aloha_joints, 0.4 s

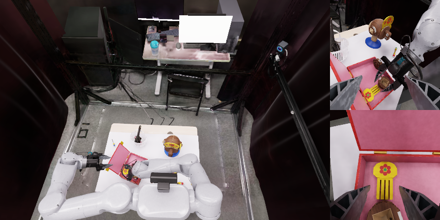R joints -40 -96 -15 -78 79 39 -30, 237 272 131, 16 47 -87, 94 -33 0, 43. L joints 3 13 28 -87 -63 -2 -76, 248 367 318, 22 -82 -53, -80 -46 37, 64. Camera -105 -16 1518, 54 3 -84, 4 -100 -1
[0.048, 0.234, 0.492, -1.517, -1.098, -0.030, -1.327, 0.81, -0.701, -1.684, -0.255, -1.361, 1.375, 0.687, -0.531, 0.55]

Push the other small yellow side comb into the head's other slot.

[0.049, 0.239, 0.482, -1.565, -1.081, -0.001, -1.304, 0.81, -0.701, -1.684, -0.255, -1.361, 1.375, 0.687, -0.531, 0.54]
